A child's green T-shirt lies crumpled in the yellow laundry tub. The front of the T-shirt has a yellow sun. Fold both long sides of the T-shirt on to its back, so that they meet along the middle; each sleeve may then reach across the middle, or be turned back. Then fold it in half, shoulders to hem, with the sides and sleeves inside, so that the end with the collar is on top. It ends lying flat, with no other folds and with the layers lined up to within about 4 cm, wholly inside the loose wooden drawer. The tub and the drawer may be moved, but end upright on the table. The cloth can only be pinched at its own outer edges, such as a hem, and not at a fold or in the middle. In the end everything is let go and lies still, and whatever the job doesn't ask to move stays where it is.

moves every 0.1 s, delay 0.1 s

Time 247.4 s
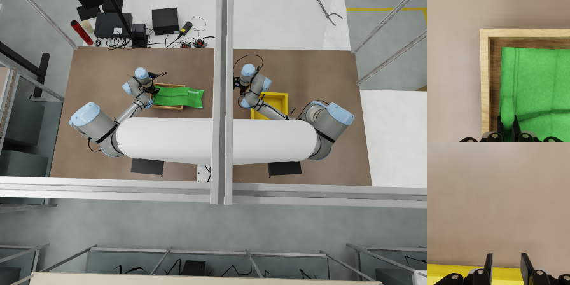C578 R555869424500600500503500600033 L382904437500600500600500491015

L503502500500500500505
L503501500
L503501500
L502500500
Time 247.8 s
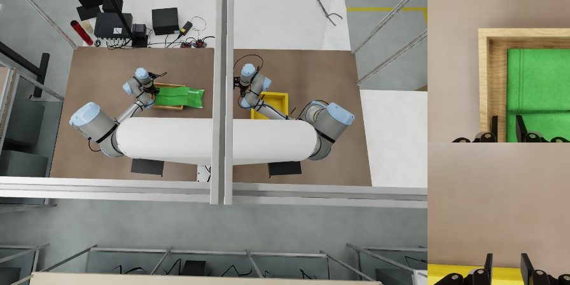C578 R555869424500600500503500600033 L382905437500600500600500491023

hold
hold
hold
hold
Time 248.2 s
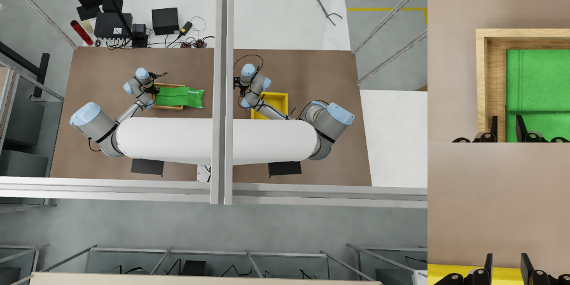C578 R555869424500600500503500600033 L382905437500600500600500491023

L500494500
L500488500
L500482500
L498478500
L498476500
L498477500
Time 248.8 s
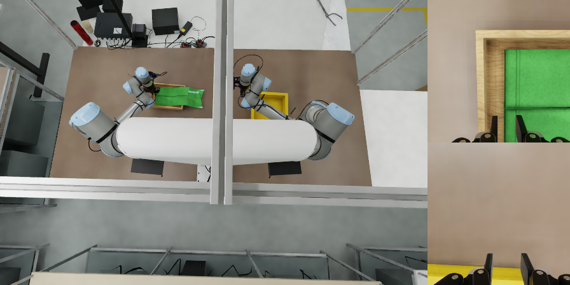C578 R555869424500600500503500600033 L383902437500600500600500491023

L498476500
L498476500
L498475500
L498475500
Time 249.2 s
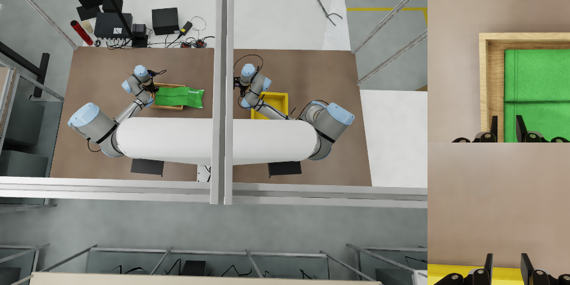C578 R555869424500600500503500600033 L383895437500600500600500491023

L499475500
L499477500
L499483500
L498488501
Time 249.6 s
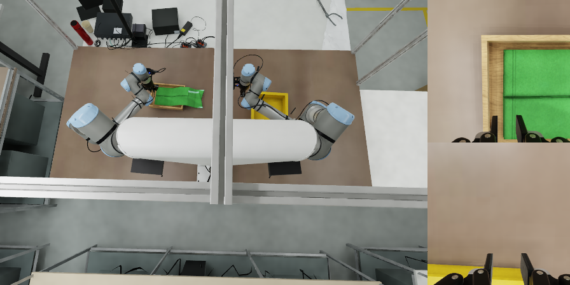C578 R555869424500600500503500600033 L383890437500600500600500491023

L498493501
L498496501
L498498500
hold
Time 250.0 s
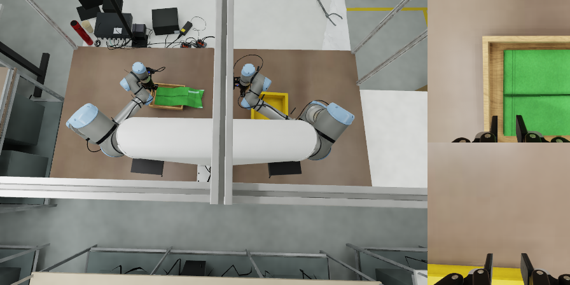C578 R555869424500600500503500600033 L383888437500600500600500491023

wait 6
L511502501
L538508502500498501500
L579516502500495502500
L625525497500492502500
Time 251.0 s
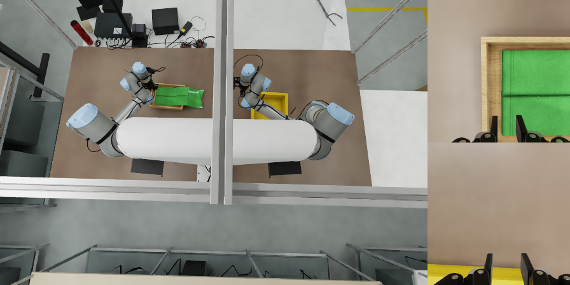C578 R555869424500600500503500600033 L387889438500600500600500492023

L610522496500493502500
L641525485500491502500
L608518486500493501500
L637519473500491501500
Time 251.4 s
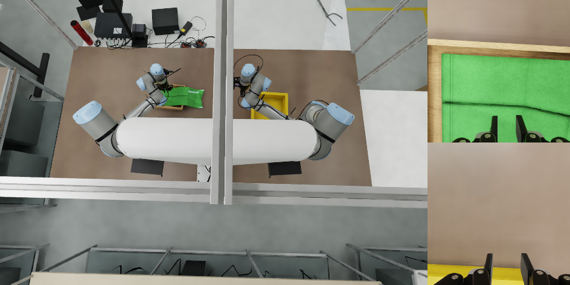C578 R555869424500600500503500600033 L417894437498600500600502499023

L605514477500493500500
L631513463500492500500
L600509470500494499500
L617507459500492499500
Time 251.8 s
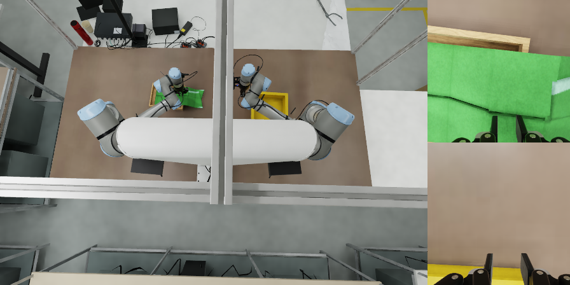C578 R555869424500600500503500600033 L445898432498600500600502505023

L617505454500492498500
L593503462500494499500
L576501466500495499500
L549501477500497499500
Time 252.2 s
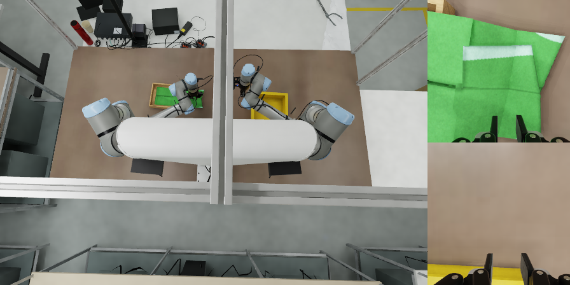C578 R555869424500600500503500600033 L470899423500600500599500511023

L529501486
L516501492
L508501496
L505501497
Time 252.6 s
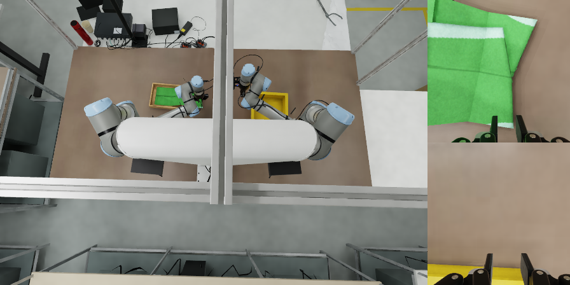C578 R555869424500600500503500600033 L476899420500600500599500513023

L503500498
L502500499
L501500499
hold
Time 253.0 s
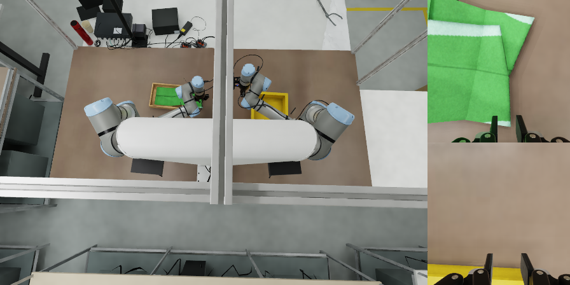C578 R555869424500600500503500600033 L477899420500600500599500513023

hold
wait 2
L500505500500499501507
L500510500500499501507
L500513500500499500507
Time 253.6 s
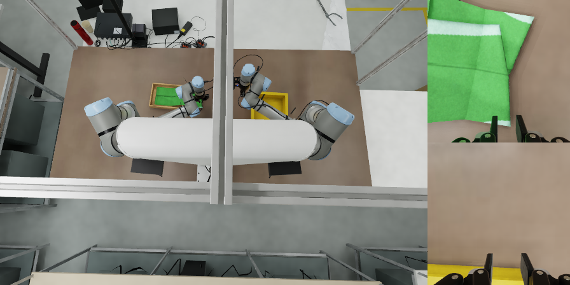C578 R555869424500600500503500600033 L477899420500600500599500513023

L500515499500499500507
L500515499
L500515499500499500500
L499513499
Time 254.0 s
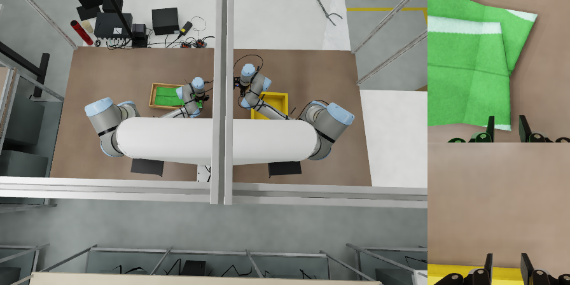C578 R555869424500600500503500600033 L478902419500600500599500514030

L499512499
L499511499500499500500
L499510500
L499510500
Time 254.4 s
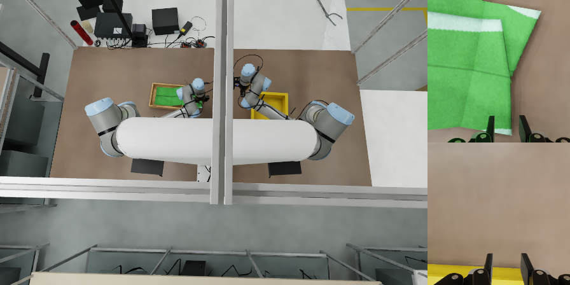C578 R555869424500600500503500600033 L478905419500600500599500514030

L499509500
L499508500500499500500
L499507499
L499506499
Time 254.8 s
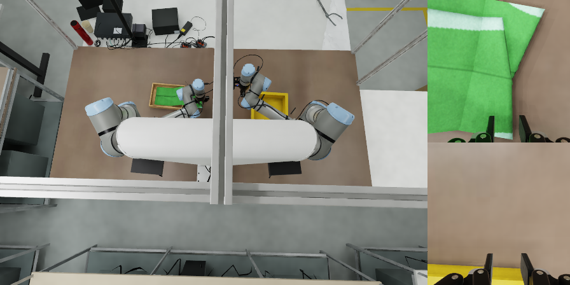C578 R555869424500600500503500600033 L477907419500600500599500515030

L500506499
L499506500
L499506500
L499505500
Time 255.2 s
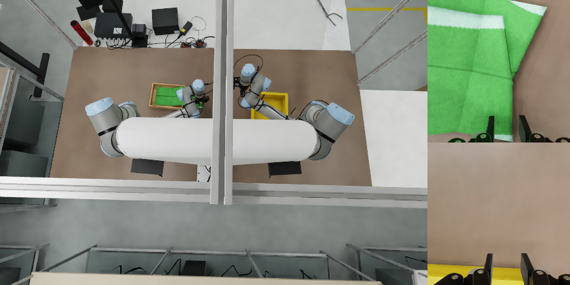C578 R555869424500600500503500600033 L477909419500600500599500515030

L499505500
L500505500500499500500
L500505500
L500505499
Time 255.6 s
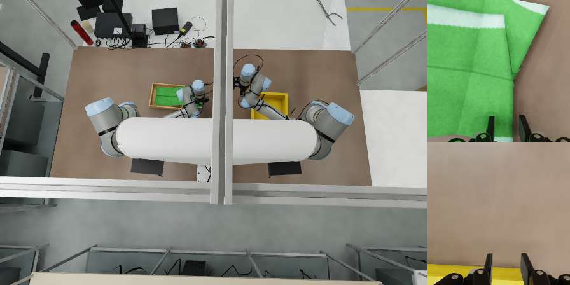C578 R555869424500600500503500600033 L477910419500600500599500516030

L500504499
L500504500
L500504500
L500503500
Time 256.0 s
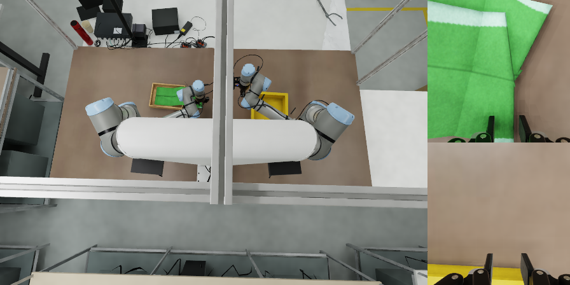C578 R555869424500600500503500600033 L477911419500600500599500516030

L500502500
L500502500500500500470
L499501500500500500470
L499501500500500500470
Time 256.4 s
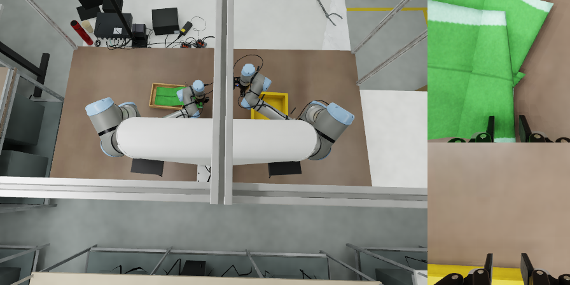C578 R555869424500600500503500600033 L477911419500600500599500516030

hold
L498499499500499500483
L498499499500499500488
L498499499500499500488
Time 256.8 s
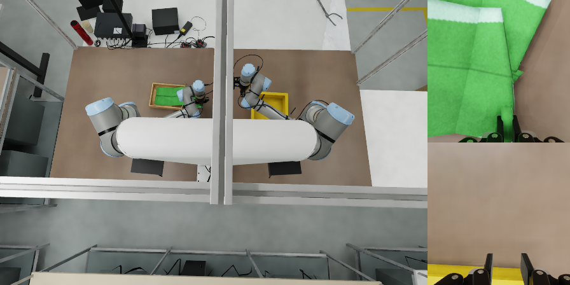C578 R555869424500600500503500600033 L478911419500600500599500516012

L498499499500500500488
hold
hold
hold
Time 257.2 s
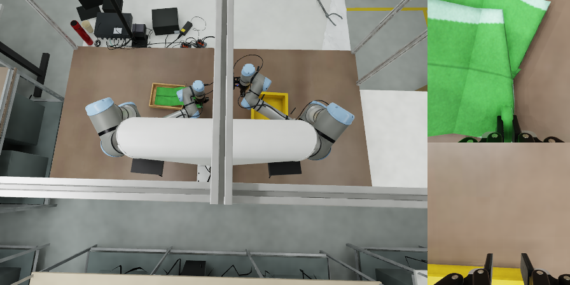C578 R555869424500600500503500600033 L477911419500600500599500517012

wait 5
L497495502499501501490
L488482506497503502490
L474461510494506503490
L459438513491509503490
L445417512488512503490
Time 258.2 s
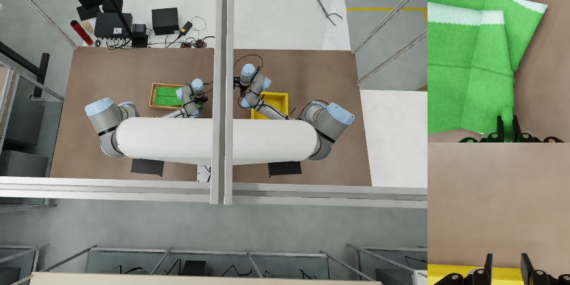C578 R555869424500600500503500600033 L474907419498600498599502514012

L436401508485513501490
L434393502484513499490
L437394496485512497490
L446405492487510496490
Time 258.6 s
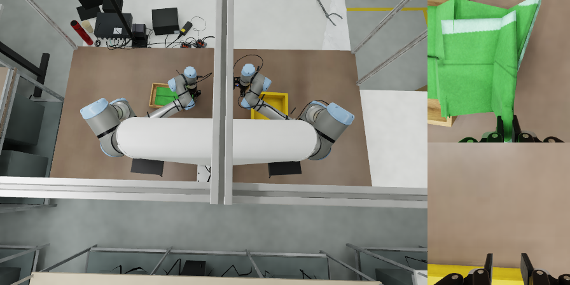C578 R555869424500600500503500600033 L460885422496599486600504503012

L459426491490507496490
L473451493493504497490
L485471496496502498490
L492485498
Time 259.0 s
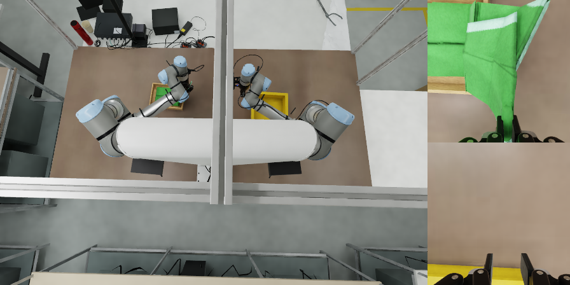C578 R555869424500600500503500600033 L450866419498597478600501496012

L496492499
L498496500
L499498500
hold
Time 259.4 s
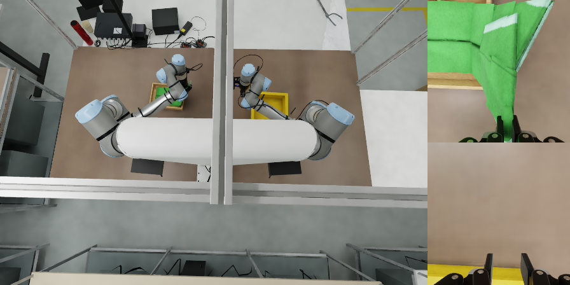C578 R555869424500600500503500600033 L448863419499597476600500495012

hold
L490503504499500497490
L465511511498501491490
L431517517497501483490
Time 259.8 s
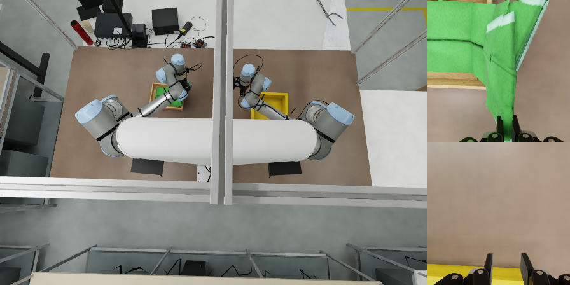C578 R555869424500600500503500600033 L447863419499597476600499495012

L399519518497502475490
L384515512497503472490
L395509506498503475490
L423504501499502482490
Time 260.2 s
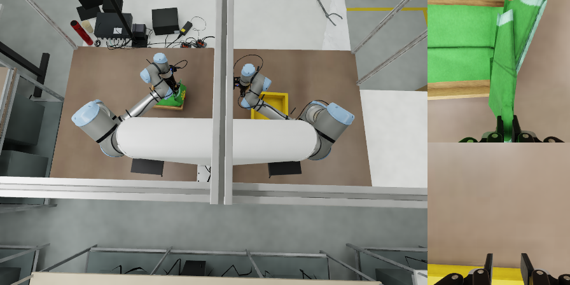C578 R555869424500600500503500600033 L427867423516595474598482494012

L452502498500501488490
L474501498500501494490
L488501499500500497490
L494501500
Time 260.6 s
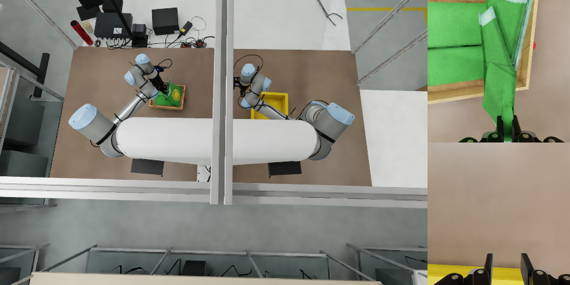C578 R555869424500600500503500600033 L413868422527592473595470493012

L498501500
hold
hold
hold
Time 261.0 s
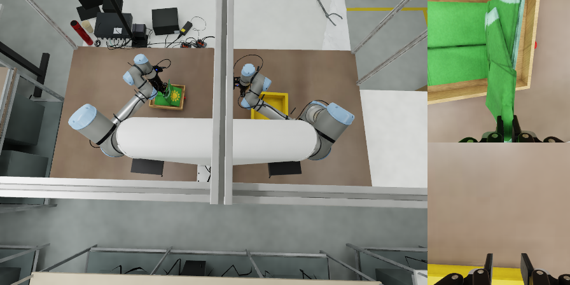C578 R555869424500600500503500600033 L411868422528592473595469493012

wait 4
L497505500500501499490
L493509501500501498490
L489513501500502497490
L486516501500502496490
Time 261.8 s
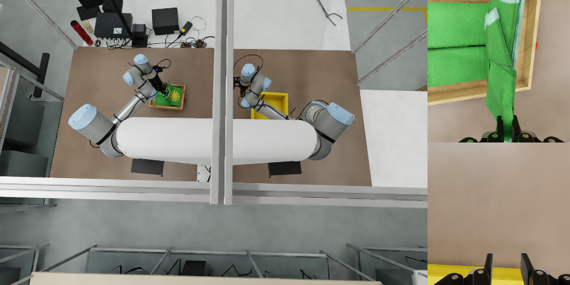C578 R555869424500600500503500600033 L411869423528592473595469493012

L484518501500501496490
L485516501500501496490
L484516502500501496490
L484516502500501496490
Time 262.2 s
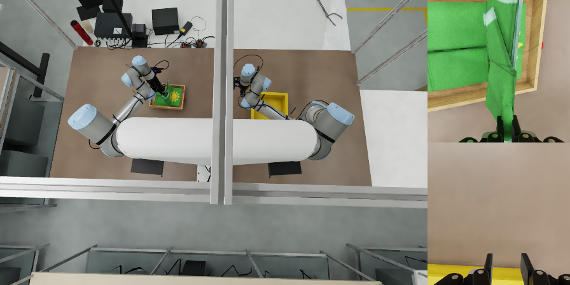C578 R555869424500600500503500600033 L408873423531591473594466491012

L483516502500501496490
L483517502501501496490
L482517502501501496490
L484516501501501496490
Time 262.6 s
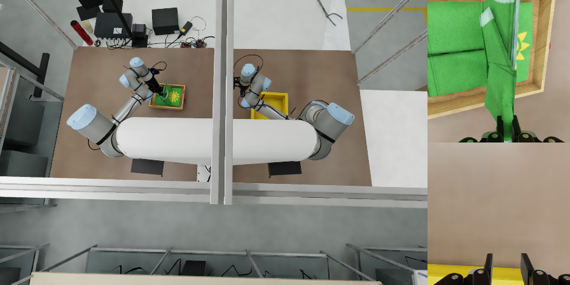C578 R555869424500600500503500600033 L404877423533590473592463490012

L484516501500501496490
L484516501500501496490
L483516502500501496490
L483517502500501496490
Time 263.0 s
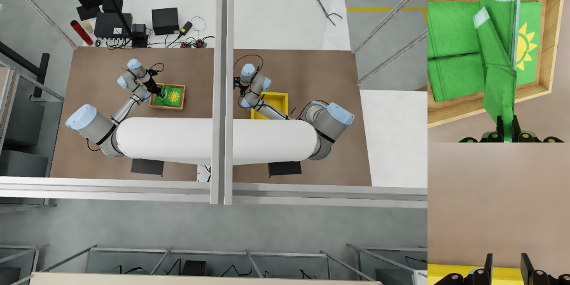C578 R555869424500600500503500600033 L401881423536589473591460489012

L482517502500501496490
L484515502500501496490
L484516502501501497490
L484516502501502497490
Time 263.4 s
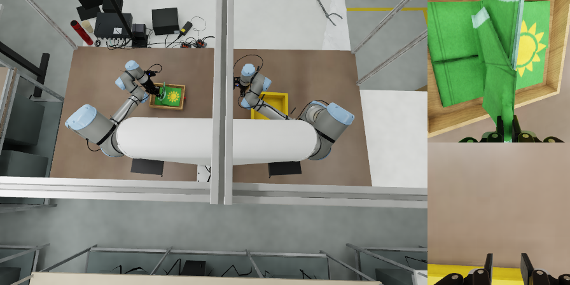C578 R555869424500600500503500600033 L397885424538588473590457488012

L483517502501502497490
L482517501502502497490
L482517501502502497490
L482517501502502497490
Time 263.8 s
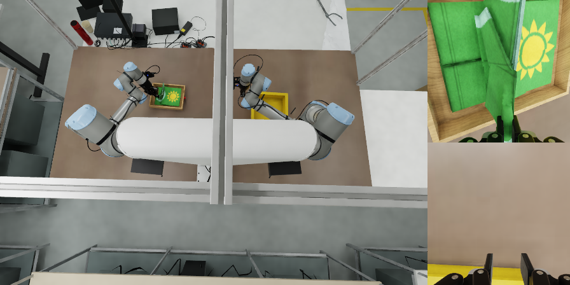C578 R555869424500600500503500600033 L394889424540588473588455486012

L483516502502502497490
L483517502502502497490
L483517502502503496490
L483517502503503496490
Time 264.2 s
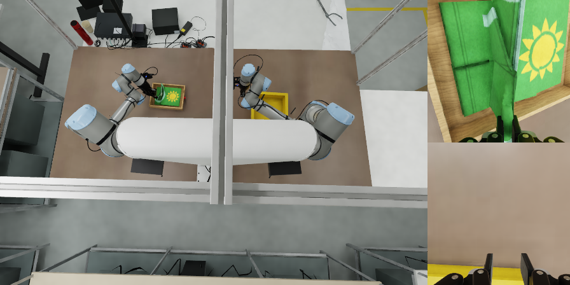C578 R555869424500600500503500600033 L390894424542587474587454484012

L483517502503503496490
L485515502503502496490
L489511502502501497514
L492507501501501498514
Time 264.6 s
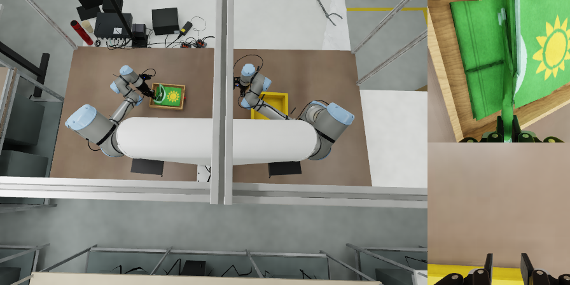C578 R555869424500600500503500600033 L386898425544586475585451481012

L496503500501501499514
L497501500500500500514
L498500500500500500507
hold
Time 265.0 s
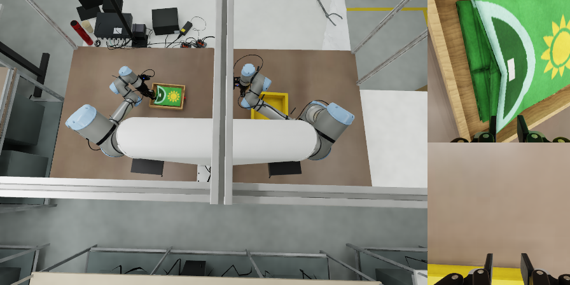C578 R555869424500600500503500600033 L385899425544586475585451480026

hold
hold
hold
hold
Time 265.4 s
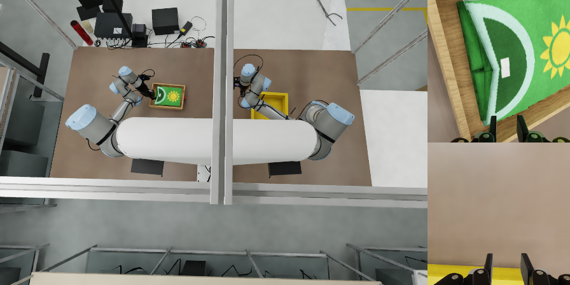C578 R555869424500600500503500600033 L385899425544586475585451480025

hold
hold
L498494501
L496489503
L493484505
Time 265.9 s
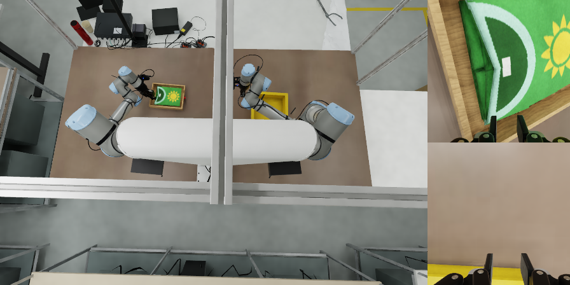C578 R555869424500600500503500600033 L384899425544586475585451481025

L492481506
L491479506
L491479506
L492482505
